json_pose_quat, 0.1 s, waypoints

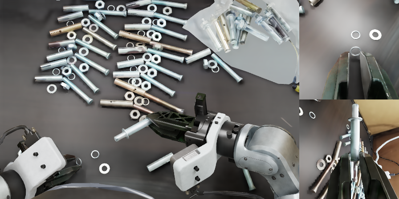R 269 -9 90, 24 90 -35, 53 18 83, 10. L 205 116 17, 46 -61 -64, -79 -61 1, 12. Camera 85 -19 759, 31 3 -95, 9 -100 0
{"right": {"position": [0.269, -0.009, 0.090], "rotation": [0.062, -0.297, -0.767, -0.566], "gripper": 0.010}, "left": {"position": [0.205, 0.116, 0.017], "rotation": [0.189, 0.815, -0.398, 0.377], "gripper": 0.012}}

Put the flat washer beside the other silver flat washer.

{"right": {"rotation": [0.061, -0.301, -0.767, -0.564], "gripper": 0.000}, "left": {"position": [0.206, 0.116, 0.016], "rotation": [0.189, 0.814, -0.399, 0.378], "gripper": 0.019}}
